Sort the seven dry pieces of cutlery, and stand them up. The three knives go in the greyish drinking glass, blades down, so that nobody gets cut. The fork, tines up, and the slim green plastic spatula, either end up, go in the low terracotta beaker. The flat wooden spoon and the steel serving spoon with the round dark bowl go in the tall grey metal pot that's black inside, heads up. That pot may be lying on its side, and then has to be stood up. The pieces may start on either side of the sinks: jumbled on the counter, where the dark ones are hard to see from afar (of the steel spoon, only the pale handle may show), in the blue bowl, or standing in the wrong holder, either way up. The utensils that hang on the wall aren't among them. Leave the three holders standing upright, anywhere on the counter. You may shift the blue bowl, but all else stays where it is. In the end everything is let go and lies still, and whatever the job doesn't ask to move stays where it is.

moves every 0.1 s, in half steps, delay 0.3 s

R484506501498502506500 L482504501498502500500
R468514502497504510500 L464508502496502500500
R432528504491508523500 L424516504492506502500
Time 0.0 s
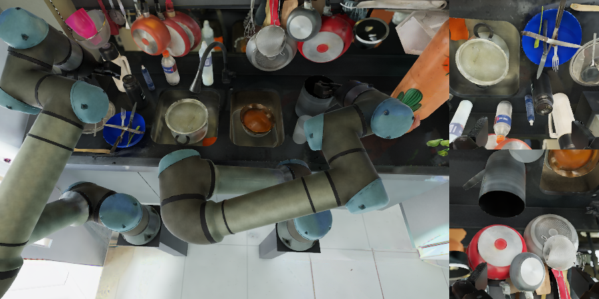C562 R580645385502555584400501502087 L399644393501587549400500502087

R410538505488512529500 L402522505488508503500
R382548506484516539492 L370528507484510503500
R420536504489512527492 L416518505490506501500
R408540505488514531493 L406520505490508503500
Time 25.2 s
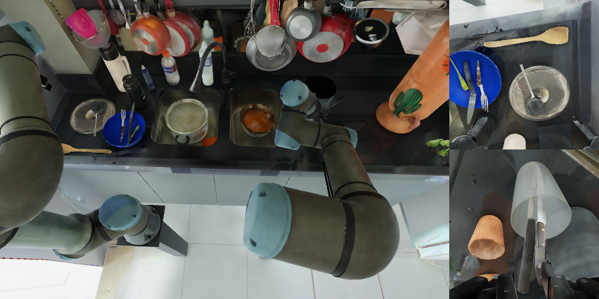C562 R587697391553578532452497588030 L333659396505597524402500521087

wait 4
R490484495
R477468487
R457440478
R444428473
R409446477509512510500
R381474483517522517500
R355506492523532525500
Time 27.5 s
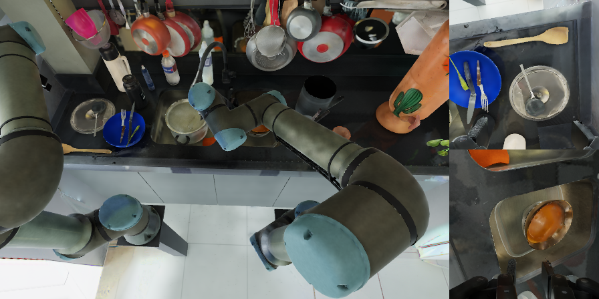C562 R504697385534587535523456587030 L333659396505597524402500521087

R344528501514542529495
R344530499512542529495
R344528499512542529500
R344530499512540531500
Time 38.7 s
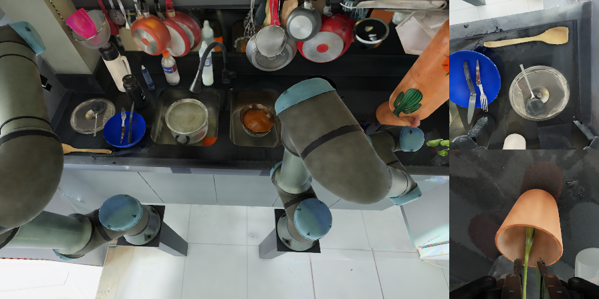C562 R617719389479577561417519447018 L333659396505597524402500521087

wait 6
R505484486
R509468473
R513438453
R511422443500498496500
R461414454495486484500
R410422473492474472500
R364436495490466466500
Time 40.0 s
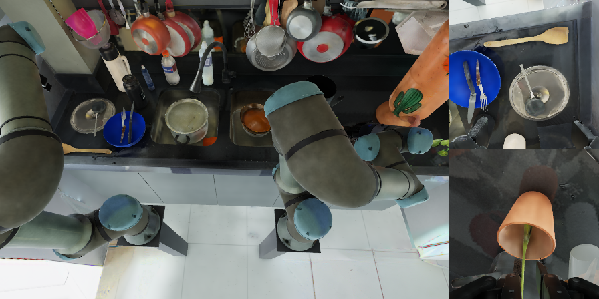C562 R618712383479577561417518447018 L333659396505597524402500521087

R354448502492464466500
R344464513492462468500
R343472515494460468500
R341482519496460470500
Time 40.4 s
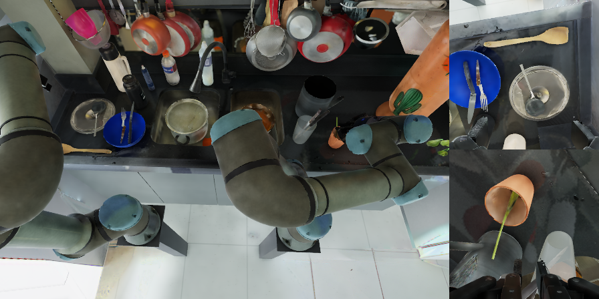C562 R602699379483582554430528434018 L333659396505597524402500521087

R341486519498460472500
R341496517501460474500
R341502515503460474500
R340510513505460476500
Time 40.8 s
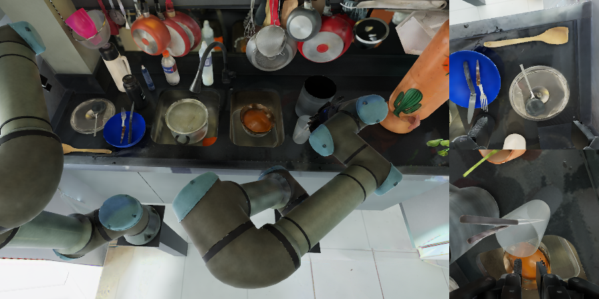C562 R573693382487587547455537419018 L333659396505597524402500521087

R340512511507460476500
R340516509507460476500
R340516507507460474500
R338516507507460476505
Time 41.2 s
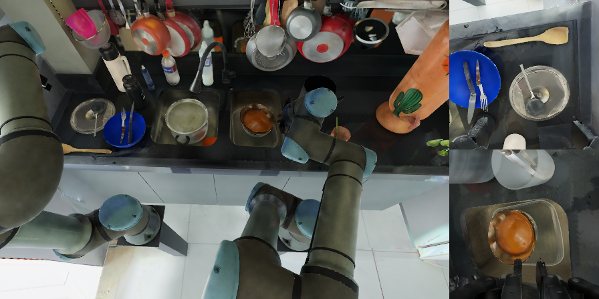C562 R544694385489588546484544412018 L333659396505597524402500521087

R340516507509460475505
R340518507509462475505
R340520507509462473500
R340520507509462473500
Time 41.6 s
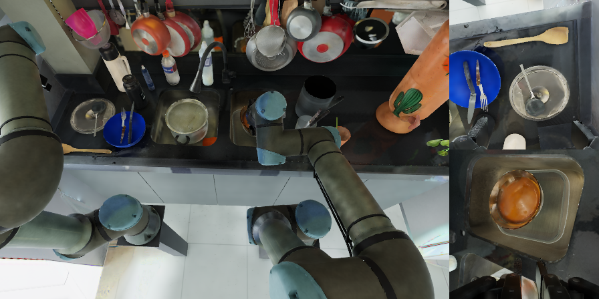C562 R514696386491588547514548414020 L333659396505597524402500521087

R340520505509460473500
R340520505509460473500
R340522505509460473500
R340524505509462473500
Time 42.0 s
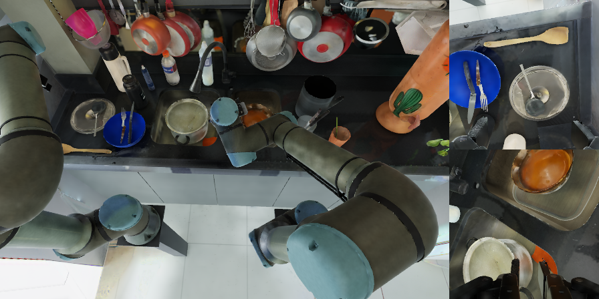C562 R485700387494586550542548423023 L333659396505597524402500521087

R342526503508462471500
R342528503508462471500
R342530503508462471500
R342532505506462472500
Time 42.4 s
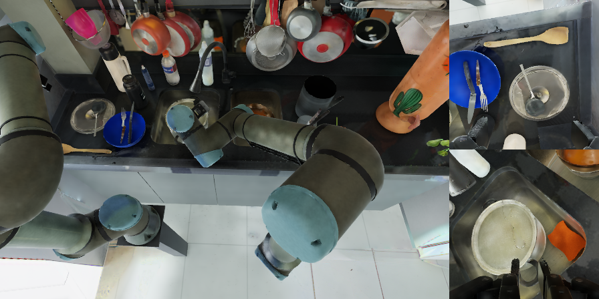C562 R456704388495584553567542439023 L333659396505597524402500521087

R344534505506462470500
R344540505506462470500
R346544502506462470500
R354550502504464470505
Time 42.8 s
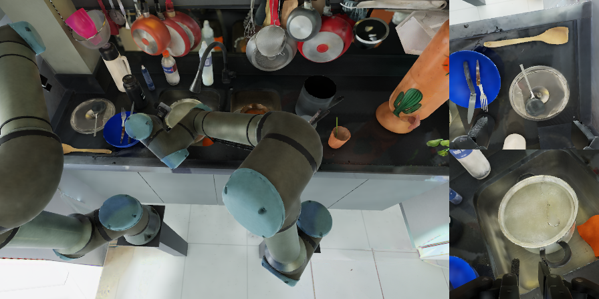C562 R427709389497583556586531460023 L333659396505597524402500521087

R362554502502464470505
R386556500501470474505
R406554501501474478500
R440542499501484486500
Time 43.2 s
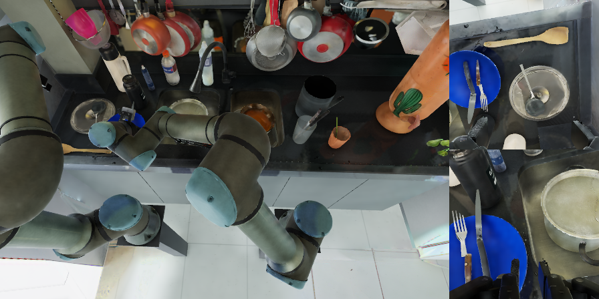C562 R400717389499581559597514482025 L333659396505597524402500521087

R456532500501488490500
R482516499500496496500
R492508500
hold
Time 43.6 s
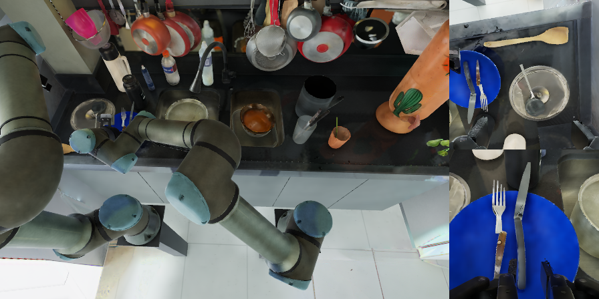C562 R384726390500581559600502497028 L333659396505597524402500521087

hold
hold
R501514512
R501526524
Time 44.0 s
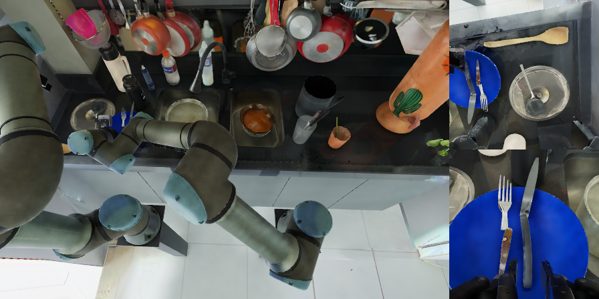C562 R382727389501581559600500498028 L333659396505597524402500521087

R502542536
R500546540
R500546538
R500544534
R499536526
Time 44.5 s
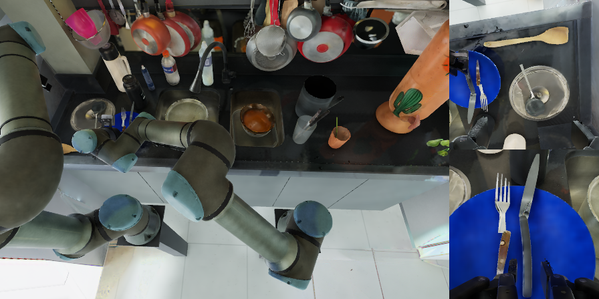C562 R382732394501581559600500498028 L333659396505597524402500521087

R499532524
R499518514500500500472
R500510508500500500472
R500502502500500500473
